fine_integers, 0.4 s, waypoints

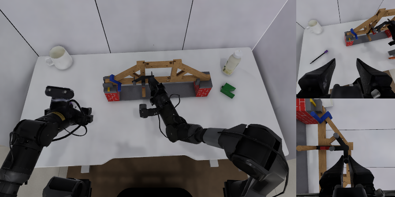R 371 25 217, 92 40 -3, 3 1 100, 11. L 241 267 249, 60 -10 -79, -15 -99 1, 59. Camera -5 23 834, 44 2 -90, 1 -100 -2
37127,2530,21728,10094,15347,14901,1132,24055,26704,24874,29129,-2219,9891,5923

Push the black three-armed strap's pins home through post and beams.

37430,2576,22681,10007,14969,15107,0,24049,26701,24873,29128,-2218,9888,6024
